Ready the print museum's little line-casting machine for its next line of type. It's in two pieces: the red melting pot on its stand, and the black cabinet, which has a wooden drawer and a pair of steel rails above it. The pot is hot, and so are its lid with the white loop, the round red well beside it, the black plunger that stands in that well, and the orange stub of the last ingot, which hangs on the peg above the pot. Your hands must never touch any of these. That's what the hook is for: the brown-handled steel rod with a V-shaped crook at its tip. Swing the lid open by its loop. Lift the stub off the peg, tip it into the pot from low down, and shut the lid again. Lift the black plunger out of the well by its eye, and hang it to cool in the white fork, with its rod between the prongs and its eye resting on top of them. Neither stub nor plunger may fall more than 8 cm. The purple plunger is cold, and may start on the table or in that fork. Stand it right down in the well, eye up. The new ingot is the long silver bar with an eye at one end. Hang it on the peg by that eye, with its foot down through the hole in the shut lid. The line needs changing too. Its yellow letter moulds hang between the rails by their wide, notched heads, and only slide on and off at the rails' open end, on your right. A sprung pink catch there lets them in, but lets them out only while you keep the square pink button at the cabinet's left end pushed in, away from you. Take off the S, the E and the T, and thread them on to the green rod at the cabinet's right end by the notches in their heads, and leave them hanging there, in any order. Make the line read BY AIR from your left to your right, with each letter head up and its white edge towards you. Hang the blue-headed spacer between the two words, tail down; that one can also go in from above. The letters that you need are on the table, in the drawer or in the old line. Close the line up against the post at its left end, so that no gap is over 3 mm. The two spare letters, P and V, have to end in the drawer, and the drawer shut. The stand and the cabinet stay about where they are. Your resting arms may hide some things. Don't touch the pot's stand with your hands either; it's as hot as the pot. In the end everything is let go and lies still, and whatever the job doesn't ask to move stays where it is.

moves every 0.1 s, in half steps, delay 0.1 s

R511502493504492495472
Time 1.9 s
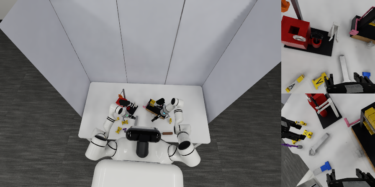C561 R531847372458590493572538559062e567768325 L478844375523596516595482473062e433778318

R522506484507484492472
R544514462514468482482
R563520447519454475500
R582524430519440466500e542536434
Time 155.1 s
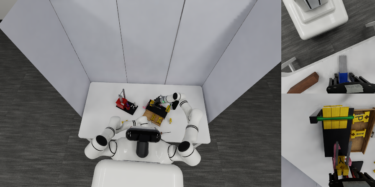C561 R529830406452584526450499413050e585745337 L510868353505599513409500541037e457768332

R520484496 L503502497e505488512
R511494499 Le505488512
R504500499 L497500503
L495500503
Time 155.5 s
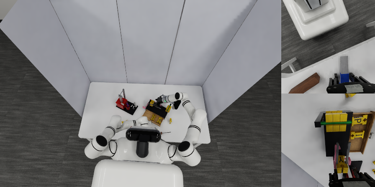C561 R532827406452584527450499413050e589743336 L510868353506599512409500542037e457767334

R504500501 L498500499500498500474
R504500501 L500500500500500500474
L500500500500500500483
L500500500500500500489
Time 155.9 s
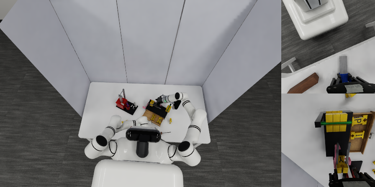C561 R532827406453584527450499413050e589743336 L510868353505599513409500541022e457767334

L500500500500500500489
L500500500500500500489
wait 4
R500500487501494504500 L500484500
R498500474502488507500 L500470500
R498502442505480516500 L501454498488518498490
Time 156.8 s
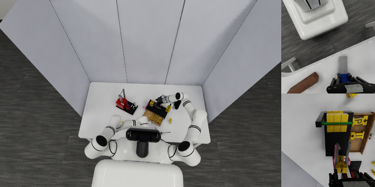C561 R532827404451583526453500412050e590744334 L510867353505599513409500541022e456766335

R493502418509470524500 L497444497478534497490e481454546
R500510389511464531500 L494434504475550486490e454450550
R496508377516462537500 L498432506474562475490
R493508378515466538500 L501438515489562455490
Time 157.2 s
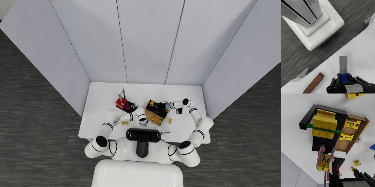C561 R531827388432571519477504403050e598752323 L510855352513599495427513568022e449760342

R484506386514470536500 L508444521503560438490
R485504411513478531500 L505456525520552431490
R486504426510484526500 L511462531533542424490
R488500452507492517500 L511474525537530430490
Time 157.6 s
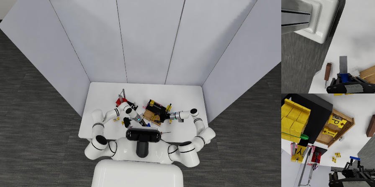C561 R530828367415552510496514401050e601761311 L512844356550586488477527594022e428760339

R490498478501498509500 L507484523526510452490
R491496489502498507500 L505492518522506459490
R492498493503498505500 L513488513522510463490
R493498496 L510490516524504459490
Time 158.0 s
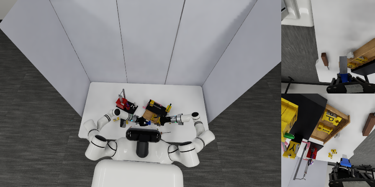C561 R530828362412547509498516401050e600764308 L514841361576565496499508600022e419769326

R494498500 L515486518535506450490
R494498500 L511492512524500459490
R494498500 L511492504511498472490
R494496500 L510492501504500487490
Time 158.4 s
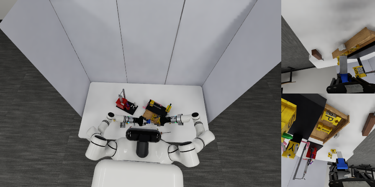C561 R529828362412546509498517401050e600764308 L515839364591542504502486599022e425776318

R496498499 L506496500
L507496498
L504498499
L503498499
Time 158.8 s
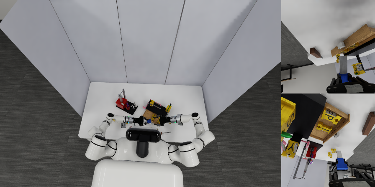C561 R529828362412546509498517401050e600764308 L516839364592538504502485599022e427777319

hold
L503498499
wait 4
R485506501
R470514503
R461518502498500499500
R463518505
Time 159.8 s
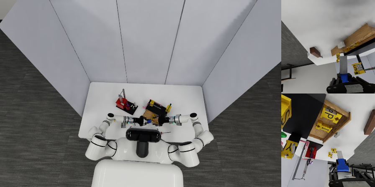C561 R525830362412546509498516401050e598766308 L516838364592538504502485599022e427777319

R469514505
R476512503
R489508501
R496504501
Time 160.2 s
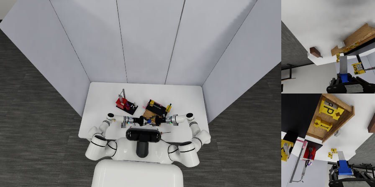C561 R520832363411545509498516401050e595767309 L516838364592538504502485599022e427777319

hold
hold
R500502500501500498475
R500502500501500498475
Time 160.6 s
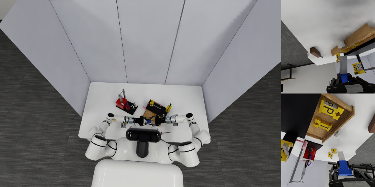C561 R519832363412546509498516401046e595767309 L516838364592538504502485599022e427777319

R502500501501500498483
R504502499498500499490
R504502499500500500490
R502502501500500500490
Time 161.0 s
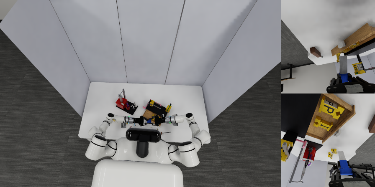C561 R519832363412546509498516401036e595767310 L516838364592538504502485599023e427777319

hold
hold
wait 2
L499500502502500501524
L500500500502500501524
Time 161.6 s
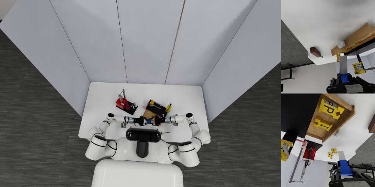C561 R520832363412546509498516401036e595767310 L516838364592538504502485599025e427777319

L498500499500500500518
R497494501
R498496499
hold
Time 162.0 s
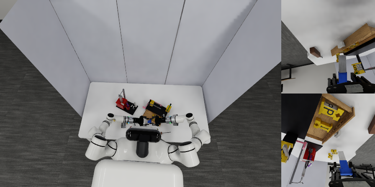C561 R520833363412546509498516401036e595767310 L516838364592538505501485599045e427777319

hold
R511494499 L486494498
R521488499499502497490 L472486497
R537492514493508489490 L452488499499500502500
R546500527489514482490 L446488499499500504500
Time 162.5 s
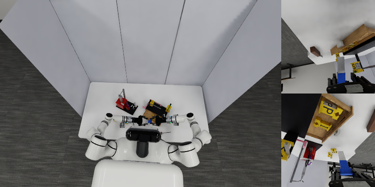C561 R521831363412547509497514401036e597766309 L512836364592538505501485599045e424776318

R561506551481526467490 L424504507492494518500
R573508568476536457490 L410518513486492531500
R580506578481540456490 L386534520484488543482
R577502580486540458490 L374538525484484549482
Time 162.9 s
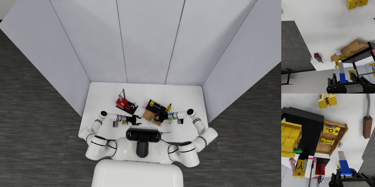C561 R533833372428567516477499403036e604758311 L497838366585552505498494600042e413771316

R565500567490534465490 L367540527485482552488
R552496559497528472490 L370538525486482550500
R536498537500518481490 L371536528488482551500
R521494526502510488490 L371536528490480551500
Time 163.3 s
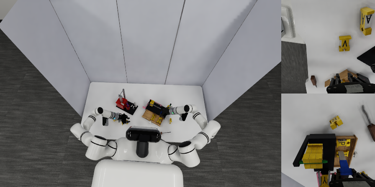C561 R544834383449583524453498412036e607747318 L470846371561579507483505598028e402761320

R513498513500506494490 L380532527493480548500
R506496508e498504499 L389528525494482544500
R504498506e499508496 L412522520495486534500
L426520516497488528500
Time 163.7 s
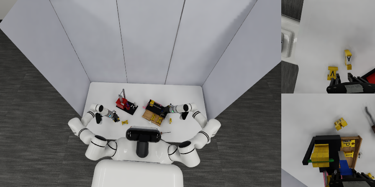C561 R546833386454585527450500413036e607745319 L447852376531595508467503594028e399754325

R499504496 L449514509498490520500
L468508507498496512500e506506502
L487504502e505508497
L499504497
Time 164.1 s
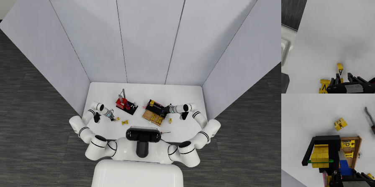C561 R546833386454585526450500413036e607746319 L438855378519598508462500592028e401753327

L501502496
L501502496
L501502496
hold
hold
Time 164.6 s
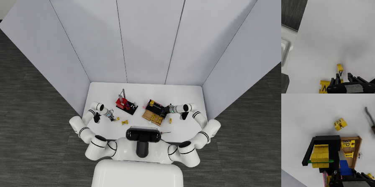C561 R546833386454585526450500413036e607746319 L438855378519598508461500592028e401753327

hold
R506500514
R512500527501500503490
R517496537
R517498537
R510496533
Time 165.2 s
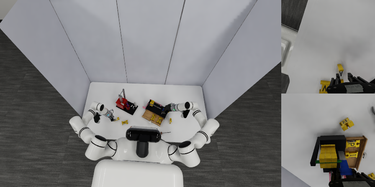C561 R550833391453584527450500413036e605747321 L438855378519598508461500592028e401753327

R503498524
R493498517
R484498516
R476498515
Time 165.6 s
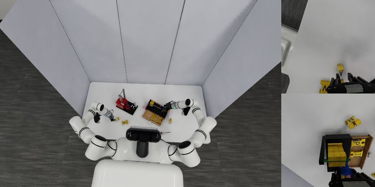C561 R550833396453584527450500413036e601747324 L438855378519598508461500592028e401753327

R474498517
R469500517
R467500519
R467500519
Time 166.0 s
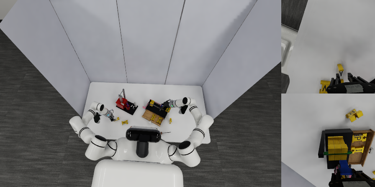C561 R545833398453584527450499414036e597747328 L438855378519598508461500592028e401753327

R468498521
R458498526
R450500530
R455502523
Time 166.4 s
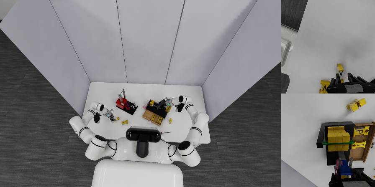C561 R538834403453584527450500414036e592748332 L438855378519598508461500592028e401753327

R465502518
R477502514
R477500512
R486500506
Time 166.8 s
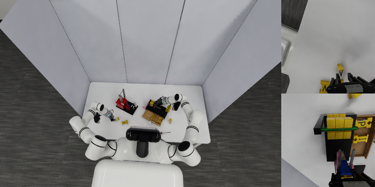C561 R532834406453584527450500413036e585748335 L438855378519598508461500592028e401753327

R493498502
R499498502
hold
hold
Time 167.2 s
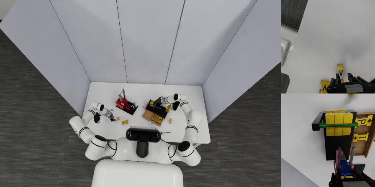C561 R531834406453584527450500413036e584748336 L438855378519598508461500592028e401753327

hold
R501498503502500501515 L506518502
R501498503502500501515 L510534503
R504500501500500500512 L511544504
R506500502 L511546506
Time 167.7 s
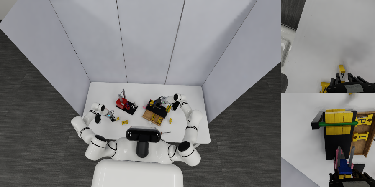C561 R530834406452584527450500413049e584748336 L439859378519598508461500592028e403756328

R509486499 L509538505
R514470494 L507526504
R525464489 L501512503
R525462487499502502500 L499504502
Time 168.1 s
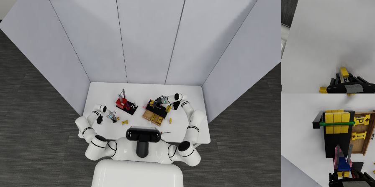C561 R531830406452583527450499413050e587746335 L441866378519598508461500592028e408759329

R506466481495506509500
R490472478491510516500
R464494461481516527500
R449512450473522538500
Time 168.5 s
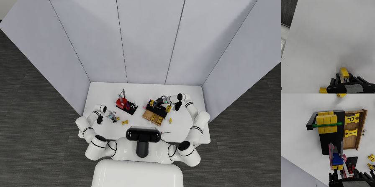C561 R530824402446580526446491416050e593746332 L440866378519598508461500592028e408759329

R431532434464524545500
R422538429459524548500
R432536436464520539500
R442528446471514533500
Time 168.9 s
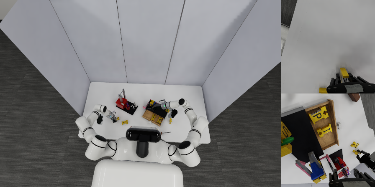C561 R518828391428567519441456432050e592755327 L440866379519598508461500592028e408759329

R461518464480510523500
R473514474487506515500
R485506489494502506500
R494504494
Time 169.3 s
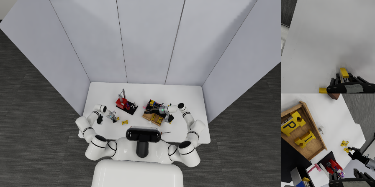C561 R512831385421558516444440442050e588761324 L440866379519598508461500592028e408759329

R496500499
R494500498
R494500498 L500500500502498501478
R496500499 L500500500502498501478
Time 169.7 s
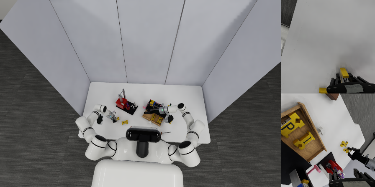C561 R512832384420558516444440443050e588762324 L440866379519598508461500592023e408759329

L498500499500500500487
L496500501500500500493
L496500501500498500493
L498500499500500500493
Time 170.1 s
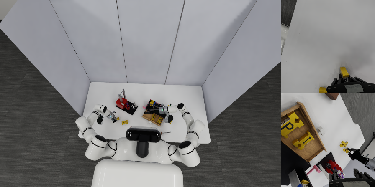C561 R511832384420558516445439443050e588762324 L441866379519598508461500592014e408759328

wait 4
L500486500
L502472501
L520466504503504490490
L536466505504508480490
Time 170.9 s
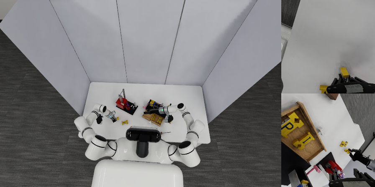C561 R511832384420558516445439443050e587762324 L441863378520598508462500592014e406758328

L569468508509510459490
L598468510512514443490
L620468511518502437490
L637464511525494435490
